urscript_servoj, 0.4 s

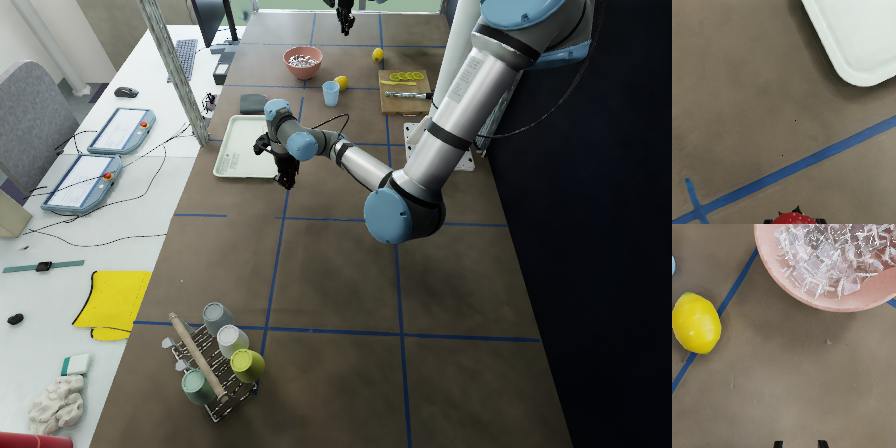R joints 62 -101 121 -85 127 8, 394 -559 193, 0 0 -100, 51 -86 0, 27. L joints -49 -122 -85 -99 -122 -27, 575 304 85, 0 0 -100, -44 -90 0, 30. Camera 380 1114 1011, 2 -57 -82, -100 -3 -1
servoj([1.0737, -1.7541, 2.1136, -1.4765, 2.2124, 0.1314]) # right
rq_move(176) # right
servoj([-0.8544, -2.1254, -1.4788, -1.7315, -2.1264, -0.4670]) # left
rq_move(167) # left

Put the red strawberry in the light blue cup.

rq_move(179) # right
servoj([-0.7700, -2.2795, -1.5845, -1.5576, -2.0591, -0.5230]) # left
rq_move(255) # left
